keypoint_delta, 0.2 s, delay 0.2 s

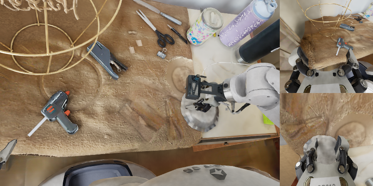R 392 694 245, -42 90 6, 14 0 99, 56. L -161 565 88, 18 27 95, 98 -1 -19, 126. Camera 719, 28 90 33, 95 -30 0

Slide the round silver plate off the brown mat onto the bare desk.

R511500494502500504501501495
